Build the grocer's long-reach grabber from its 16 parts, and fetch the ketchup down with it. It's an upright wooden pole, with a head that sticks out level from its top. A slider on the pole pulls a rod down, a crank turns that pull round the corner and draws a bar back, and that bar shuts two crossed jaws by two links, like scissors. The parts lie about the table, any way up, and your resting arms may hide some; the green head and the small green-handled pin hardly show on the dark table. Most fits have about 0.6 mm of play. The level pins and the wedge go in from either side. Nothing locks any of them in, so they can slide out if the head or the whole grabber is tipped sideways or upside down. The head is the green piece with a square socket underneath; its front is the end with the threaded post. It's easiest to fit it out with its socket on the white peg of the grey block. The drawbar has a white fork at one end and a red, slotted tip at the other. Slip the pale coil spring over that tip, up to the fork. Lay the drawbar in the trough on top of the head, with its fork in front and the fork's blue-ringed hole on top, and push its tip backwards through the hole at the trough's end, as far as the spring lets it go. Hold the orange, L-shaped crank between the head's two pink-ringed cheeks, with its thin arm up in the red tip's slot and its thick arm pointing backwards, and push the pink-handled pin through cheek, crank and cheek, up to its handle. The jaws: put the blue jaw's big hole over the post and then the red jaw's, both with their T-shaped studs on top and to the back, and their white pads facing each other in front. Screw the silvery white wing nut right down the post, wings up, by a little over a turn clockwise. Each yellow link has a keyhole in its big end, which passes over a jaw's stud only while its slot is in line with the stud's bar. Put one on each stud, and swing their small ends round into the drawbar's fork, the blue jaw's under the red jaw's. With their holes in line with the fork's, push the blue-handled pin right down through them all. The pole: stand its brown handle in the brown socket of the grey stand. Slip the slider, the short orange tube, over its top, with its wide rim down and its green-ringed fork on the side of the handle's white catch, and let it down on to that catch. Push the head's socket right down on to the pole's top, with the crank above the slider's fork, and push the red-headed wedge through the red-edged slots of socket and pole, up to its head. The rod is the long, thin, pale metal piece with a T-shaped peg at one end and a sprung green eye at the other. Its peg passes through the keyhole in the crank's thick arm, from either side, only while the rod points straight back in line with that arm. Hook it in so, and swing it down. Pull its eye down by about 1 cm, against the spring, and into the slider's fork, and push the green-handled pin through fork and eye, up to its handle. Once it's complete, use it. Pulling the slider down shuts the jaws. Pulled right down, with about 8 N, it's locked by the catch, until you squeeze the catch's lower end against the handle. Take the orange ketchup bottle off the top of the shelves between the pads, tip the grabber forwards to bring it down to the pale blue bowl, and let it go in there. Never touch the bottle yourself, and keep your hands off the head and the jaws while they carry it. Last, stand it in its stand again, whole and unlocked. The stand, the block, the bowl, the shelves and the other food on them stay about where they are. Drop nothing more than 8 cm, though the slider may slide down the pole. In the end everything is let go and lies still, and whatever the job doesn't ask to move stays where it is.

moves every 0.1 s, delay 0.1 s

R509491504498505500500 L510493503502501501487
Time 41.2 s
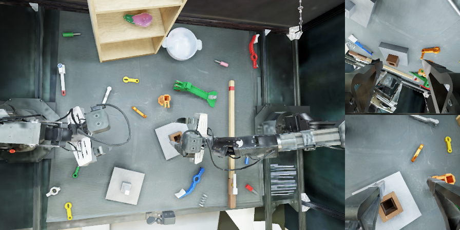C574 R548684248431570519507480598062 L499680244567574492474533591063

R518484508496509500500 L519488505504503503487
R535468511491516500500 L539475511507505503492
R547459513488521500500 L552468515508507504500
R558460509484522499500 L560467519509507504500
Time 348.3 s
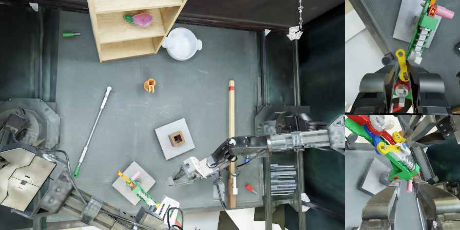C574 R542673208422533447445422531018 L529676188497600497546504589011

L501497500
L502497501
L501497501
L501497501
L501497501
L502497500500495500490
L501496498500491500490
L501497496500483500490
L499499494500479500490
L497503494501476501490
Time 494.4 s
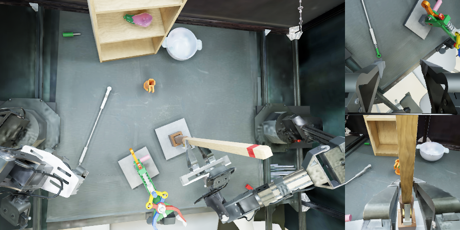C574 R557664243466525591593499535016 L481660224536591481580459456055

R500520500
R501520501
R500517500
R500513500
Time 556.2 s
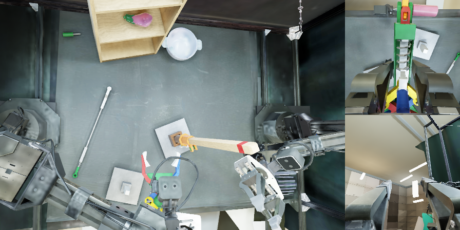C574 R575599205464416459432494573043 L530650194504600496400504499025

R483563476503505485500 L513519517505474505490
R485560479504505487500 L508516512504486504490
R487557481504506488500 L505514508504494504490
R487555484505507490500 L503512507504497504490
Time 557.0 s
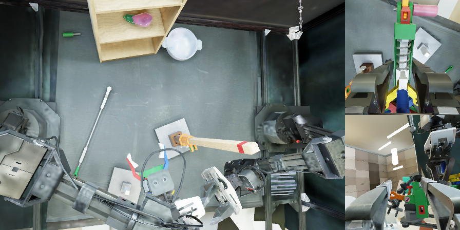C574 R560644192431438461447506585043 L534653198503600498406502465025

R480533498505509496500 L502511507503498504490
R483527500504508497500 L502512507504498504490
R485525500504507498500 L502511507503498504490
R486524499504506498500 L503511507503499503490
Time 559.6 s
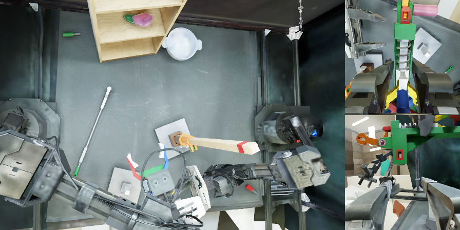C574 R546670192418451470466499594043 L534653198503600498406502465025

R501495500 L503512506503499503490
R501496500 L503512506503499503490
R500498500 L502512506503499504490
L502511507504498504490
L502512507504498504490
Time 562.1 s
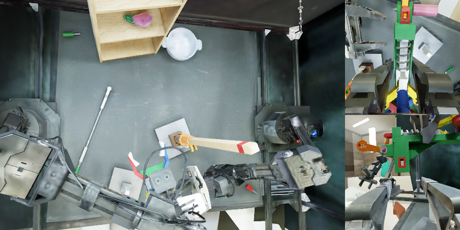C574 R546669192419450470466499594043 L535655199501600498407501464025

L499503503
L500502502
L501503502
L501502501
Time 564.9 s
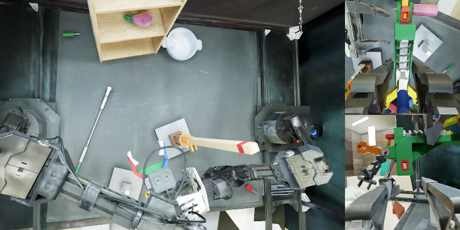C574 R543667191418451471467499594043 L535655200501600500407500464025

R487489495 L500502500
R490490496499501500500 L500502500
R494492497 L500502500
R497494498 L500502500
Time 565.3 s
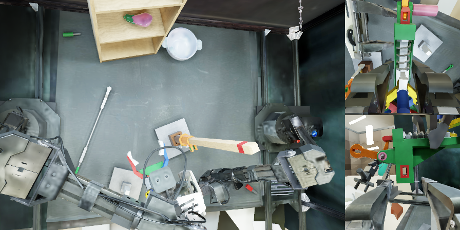C574 R539665190417452472469499595043 L535655200501600500407500464025

R498495498 L500502500
R499495498
R499495498
R499495498
R499496498
R499495498
R499495498
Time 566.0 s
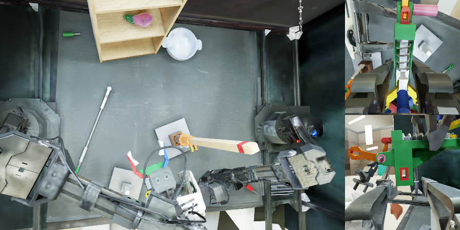C574 R539664190417452473469499595043 L535655200500600500407500464025

R500497498
R500498499
hold
hold
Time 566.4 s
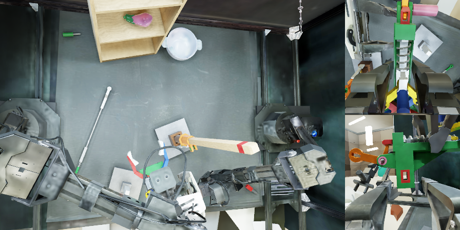C574 R539664190417451473469500595043 L535655200500600500407500464025

hold
R499499500
R498498499
R496497499501500499500
R495496498
R495496499501501499500
R495496499
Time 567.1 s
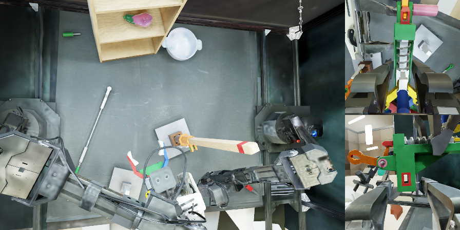C574 R538663189417452472469499595043 L535655200500600500407500464025

R497498500
R499498500
hold
hold
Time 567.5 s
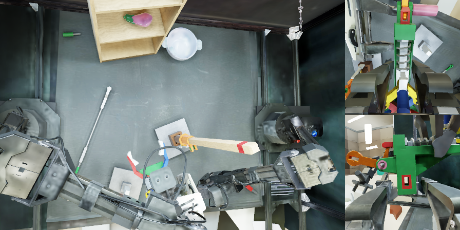C574 R537662189416453473469499595043 L535655200500600500407500464025

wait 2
R500500500500500500470
R500500500500500500470
R500500500500500500482
R500500500500500500489
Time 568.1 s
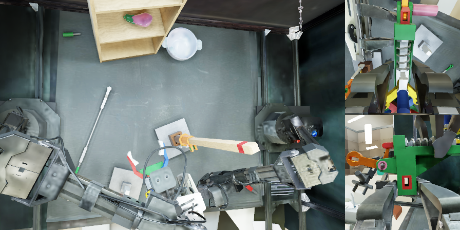C574 R537662189416453473469499595026 L535655200500600500407500464025

R499500501500500500489
R500500500500500500489
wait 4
L500500500500500500514
L500500500500500500512
L500500500500500500509
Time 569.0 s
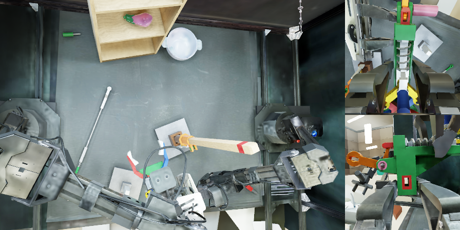C574 R537662189416453473470499595026 L535655200500600500407500464032

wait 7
L500497500
L500494500
L500487500
L502482499
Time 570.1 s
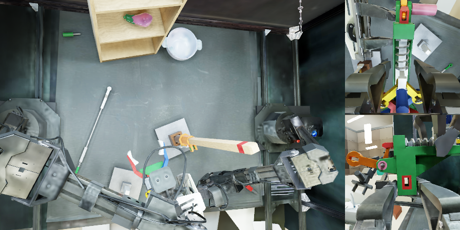C574 R537662189416453473470499595026 L534655200500600500407500464036

L502476499
L502471499
L501473499
L501477499
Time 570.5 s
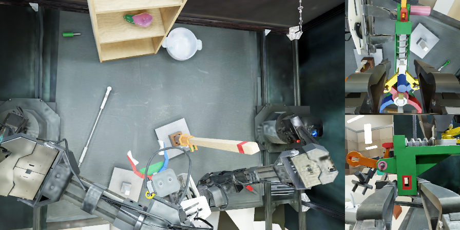C574 R537662189416453473470499595026 L534646200500600500407500464036

L502487499
L502495499
L502498498
L501499499
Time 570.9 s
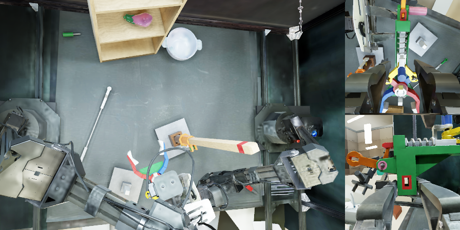C574 R537662189416453473470499595026 L534642200500600500407500464036

L502499499
L501499499
L501499499
L501499499
L501499499
L501499499
L501499499
L501499499
L501499499
L502494498499502497500
L502491498498505494500
L501482497497509488500
L499474498496512485500
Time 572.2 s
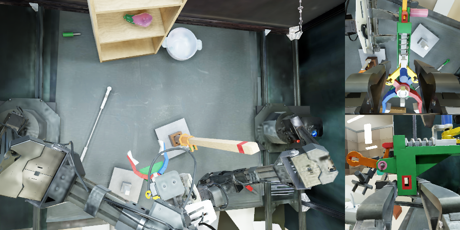C574 R537662189416453473470499595026 L535641200504600499406503467036

L496464497495517480500
L495459496495520476500
L491451498497524470500
L486447500498527467500
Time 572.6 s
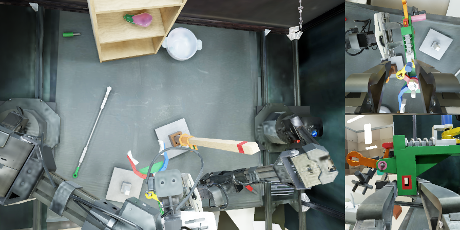C574 R537662189416453473470499595026 L535631199523597492404522483036

L475454508501526468500
L467465515503525470500
L459490522504520479500
L454510526506516487500
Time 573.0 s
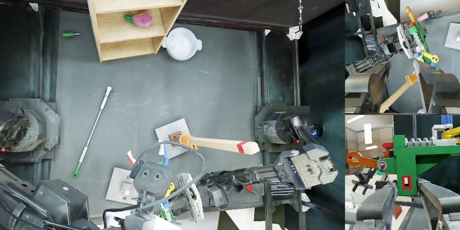C574 R537662189416453473470499595026 L526614202556580479421559516036

R500488496500497502490 L453532527507511496500
R501476492499494503490 L454546527507507502500
R504454486499490507490 L455555526506505506500
R506437484500487510490 L456559524506504509500
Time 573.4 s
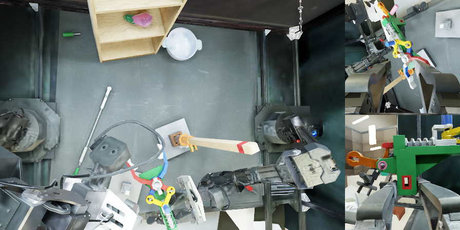C574 R538658186419451468465498593026 L508623212557579477427562529036

R509428486501487511490 L458561523506502510500
R512427487502487512490 L460562524506501511500
R516428488504487512490 L460563523505501511500
R519429489505488512490 L460563522505501511500
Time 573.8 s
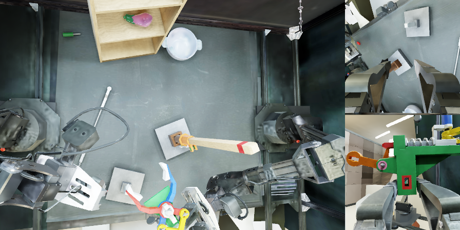C574 R542635179432442454450491586026 L492642220548585480422552534036

R522430492507489513490 L468552518504501509500
R525431494508490513490 L475542513504501508500
R529432497510492514490 L488527507503501505500
R530434500511494514490 L496515503502500503500
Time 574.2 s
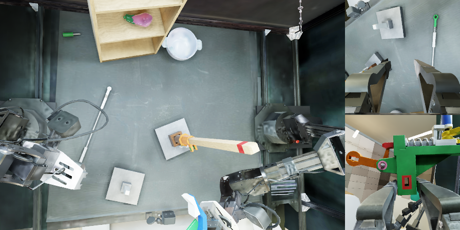C574 R550615175448438442440478577026 L481657225541589482418545536036

R531436506512496513490 L500508501
R531436511513498512490 L501506500
R527439523513503509490 L501507500502500502500
R523442531512506507490 L502507500502500502500
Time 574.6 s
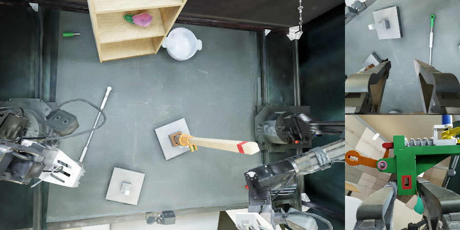C574 R564590176464441428441454566026 L479659226540590482418544536036

R511450545508510501490 L502506500502501503500
R502457553505513497490 L502506500502501503500
R488469562498515490490 L501506500
R479478566493515486490 L502505500
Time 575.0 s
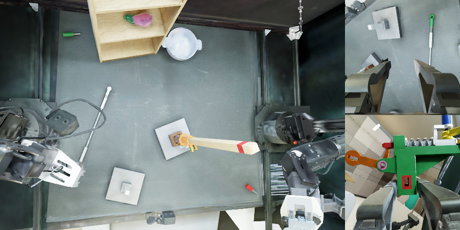C574 R570572191458448426448446567026 L479659226540590482418544537036

R473488565489514484490 L502506500
R471494564486513484490 L502505500
R474497562484511485490 L503505500
R475500562482510485490 L503505500
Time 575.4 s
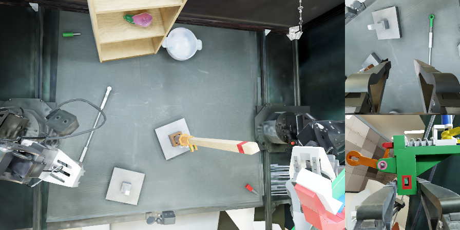C574 R564567212439449439451463579026 L479659226540590482418544537036

R478503564481511485490 L503505500
R480505567480511485490 L503505500
R483513555484509488490 L503505500
R486520543487507492490 L503505500
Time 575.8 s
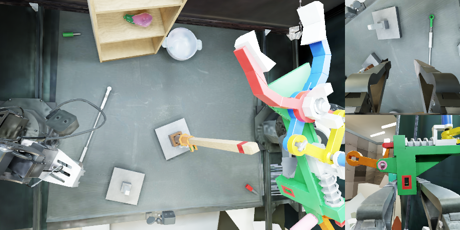C574 R559566232426449457457488589026 L479659226540590482418544537036

R490523524492504495490 L502505499
R492522512495502496490 L502504500
R493516507498501497490 L501502500
R493510506 L501502500
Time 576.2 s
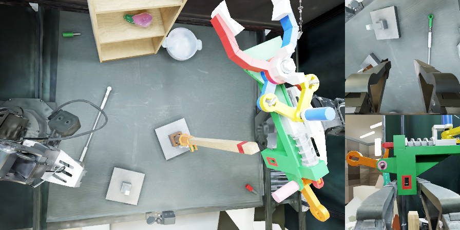C574 R558571238422449464460497592026 L479660226538591483417542537036

R493507507 L501502500
R493506507 L501502500
R492507507 L501502500
R493506507498502498490 L501502500
R493506507498502498490
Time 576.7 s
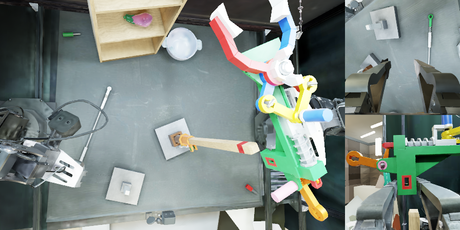C574 R558572238422449463459496591026 L480660226538591483417542538036

R492507507498501498490
R492507506
R492507506
R491508507498502498490
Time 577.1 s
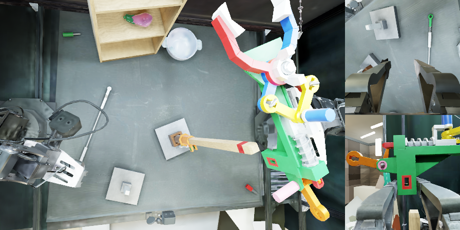C574 R558571238422449463459496591026 L480660226538591483417542538036

R492507507498502498490
R491508506498501498490
R487512507498501496490
R482518507498501495490
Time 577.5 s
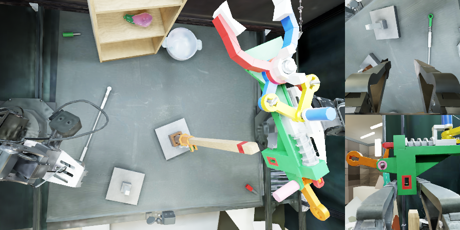C574 R558571238422449464460496592026 L480660226538591483417542538036

R483516508498501495490
R485514508498501496490
R488511507498501497490
R489510507498501497490
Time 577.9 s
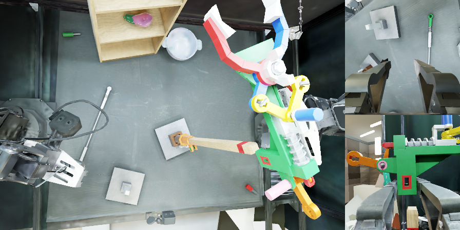C574 R557573238421450463460497591026 L480660226538591483417541538036

R493506507498502498490
R498500506498502499490
R498501506
R496502505
R493505506
R491508506498501498490
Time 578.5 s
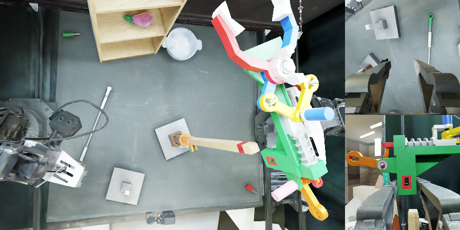C574 R558572238422449464460496592026 L480661226538591483417541538036

R492507506498501498490
R492506505498501498490
R491507506498501498490
R492507506498501498490
R492507505
R491508506498501498490
R492507506498501498490
R492507506498501498490
R491508506498501497490
R491508506498501497490
R492507506498501498490
R492507506498501498490
R491508506498501497490
R491508506498501497490
R487512507498501496490
R482518508498501495490
R482518508498501495490
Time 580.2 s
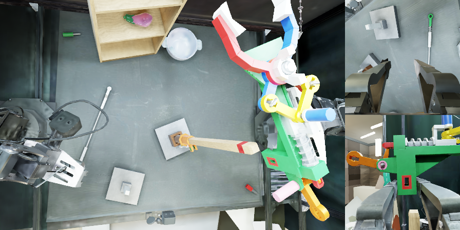C574 R558572238422449464460496591026 L480661226538591483417541538036

R485514508498501496490
R488511507498501497490
R489510507498502497490
R493505507498502498490
R498500505498501499490
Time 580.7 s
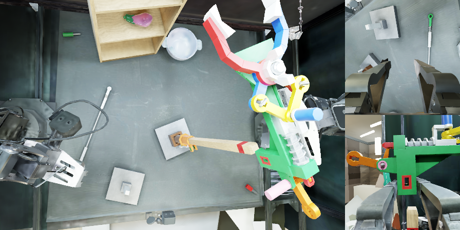C574 R557573238421450464460497591026 L480661226538591483417541538036

R498500505
R497502506
R494505506
R493505506
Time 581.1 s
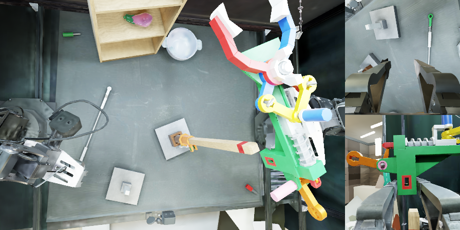C574 R558572238422449463460496591026 L480661226538591483417541538036

R492506507498501498490
R492506506
R493506507498502498490
R492506507498501498490
R492506507498502498490
R492506506498501498490
R492506506498501498490
R492506506
R492506506
R492507506498501498490
R492506506
R492507506498501498490
R492507507498502498490
R492507506498501498490
R492507507498501498490
R492507506498501498490
